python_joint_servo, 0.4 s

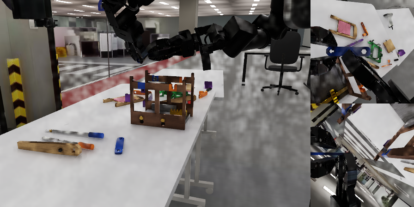R joints -3 -39 53 -120 112 27 39, 461 -78 246, 95 22 -24, 2 69 73, 20. L joints -104 21 -137 -79 58 -16 -30, 493 -42 230, -2 -68 -73, -90 33 -29, 22. Camera 174 842 318, 27 -92 -27, -96 -28 0
right.servo_j([-0.054, -0.684, 0.917, -2.102, 1.962, 0.468, 0.673])
right.gripper.move(0.020)
left.servo_j([-1.808, 0.375, -2.396, -1.374, 1.015, -0.280, -0.520])
left.gripper.move(0.022)

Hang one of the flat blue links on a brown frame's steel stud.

right.servo_j([-0.052, -0.680, 0.915, -2.104, 1.958, 0.473, 0.672])
right.gripper.move(0.000)
left.servo_j([-1.809, 0.377, -2.397, -1.379, 1.013, -0.278, -0.516])
left.gripper.move(0.037)
